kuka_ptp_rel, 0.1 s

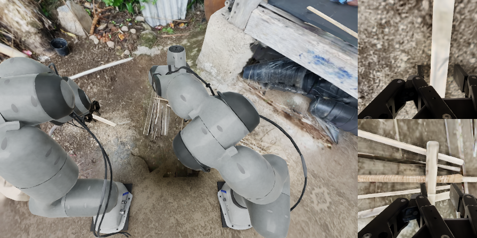R joints -108 -40 131 -106 39 126 19, 554 -12 92, -3 1 -100, 24 97 0, 36. L joints 0 20 19 -139 -17 157 147, 451 488 16, 0 0 -100, 92 -39 0, 45. Camera -6 -5 903, 44 -2 -90, -2 -100 2

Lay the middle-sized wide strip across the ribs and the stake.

R: GRIP(35.7)
L: PTP_REL {A1 -0.30, A2 -0.42, A3 0.39, A4 -0.06, A5 0.18, A6 -0.31, A7 -0.10}
